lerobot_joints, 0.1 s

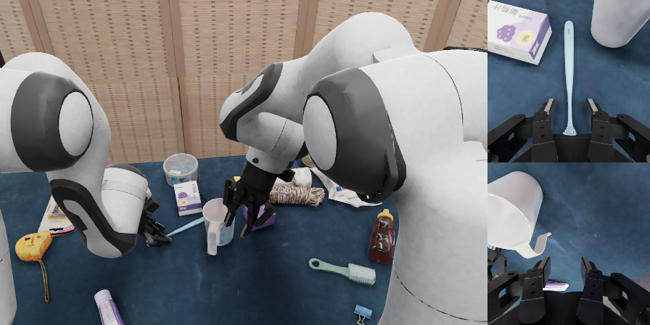R joints 17 14 -4 -127 32 120 -11, 439 -52 139, -36 38 -85, -68 -73 -4, 38. L joints -5 26 -4 -133 -89 157 92, 513 143 22, 26 -46 -85, -87 -49 0, 38. Camera -152 -30 850, 75 -4 -66, -5 -100 1
{"right_j1.pos": 17.2, "right_j2.pos": 14.0, "right_j3.pos": -4.1, "right_j4.pos": -127.1, "right_j5.pos": 32.3, "right_j6.pos": 119.6, "right_j7.pos": -11.4, "right_grip.pos": 45, "left_j1.pos": -5.0, "left_j2.pos": 25.7, "left_j3.pos": -4.2, "left_j4.pos": -133.1, "left_j5.pos": -89.2, "left_j6.pos": 157.1, "left_j7.pos": 92.1, "left_grip.pos": 45}

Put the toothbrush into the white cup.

{"right_j1.pos": 16.9, "right_j2.pos": 16.6, "right_j3.pos": -4.3, "right_j4.pos": -123.1, "right_j5.pos": 31.9, "right_j6.pos": 118.1, "right_j7.pos": -10.9, "right_grip.pos": 45, "left_j1.pos": -4.9, "left_j2.pos": 25.7, "left_j3.pos": -4.1, "left_j4.pos": -133.1, "left_j5.pos": -89.1, "left_j6.pos": 157.0, "left_j7.pos": 92.1, "left_grip.pos": 45}
